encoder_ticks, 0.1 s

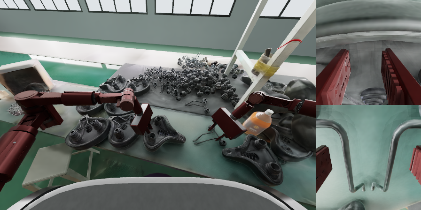R joints -2 31 -16 -99 106 66 107, 390 -354 36, -10 33 -94, -96 -28 0, 66. L joints 5 72 5 -100 -90 69 -155, 412 50 49, -7 -28 -96, 96 -29 1, 25. Base. Camera 60 -1 648, 69 0 -72, 0 -100 0
2026,2404,1865,922,3260,2794,3269,66,2108,2872,2109,909,1019,2830,289,25,0,0,2048

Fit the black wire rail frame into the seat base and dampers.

2011,2414,1860,925,3250,2775,3273,67,2108,2872,2110,910,1020,2830,290,25,0,0,2048
